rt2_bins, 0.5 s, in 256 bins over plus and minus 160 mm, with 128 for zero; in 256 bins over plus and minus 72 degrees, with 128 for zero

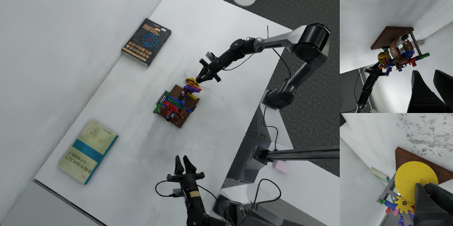R 385 -166 89, 42 68 -60, -85 7 -52, 13. L 281 217 177, 60 -65 -47, 80 49 36, 27. Camera 321 237 876, 13 -22 -97, -87 -49 0

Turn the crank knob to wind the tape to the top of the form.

0 129 129 117 128 128 128 255 128 128 128 128 128 128 184
